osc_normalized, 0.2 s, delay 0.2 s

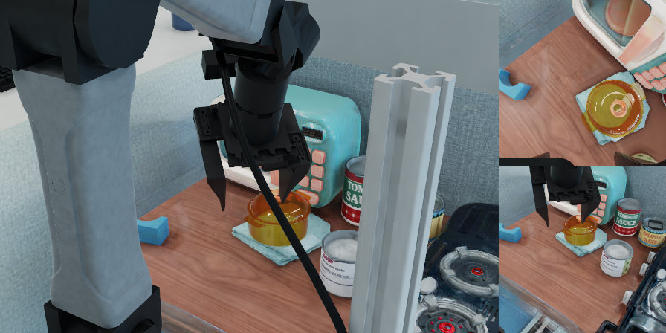R 317 64 102, 29 34 -89, 76 -65 0, 74. Camera -224 -315 511, 71 51 -48, 58 -81 0

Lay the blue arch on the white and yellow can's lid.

[-0.029, 0.141, -0.006, 0.042, -0.018, 0.213, -1.00]
